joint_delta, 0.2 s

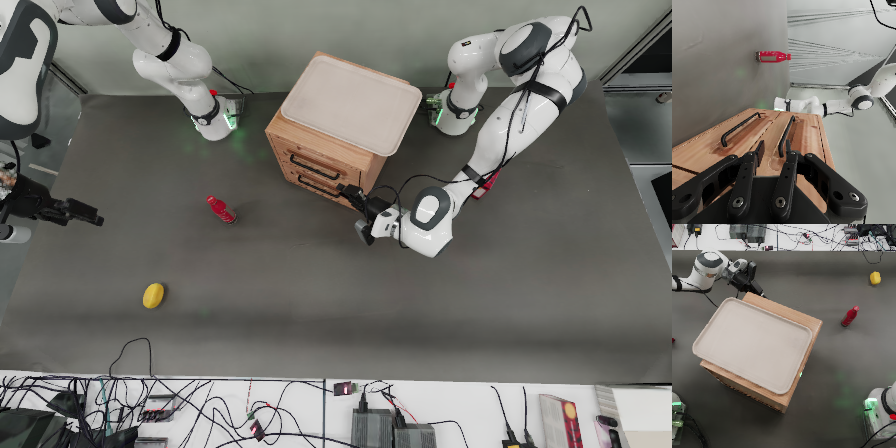R joints 12 46 -45 -97 -46 106 29, 438 -477 235, -60 -76 -24, -8 -24 97, 38. Camera 841 -464 1046, -34 -4 -94, -1 100 -4

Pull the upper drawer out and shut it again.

R498497498497497506500501
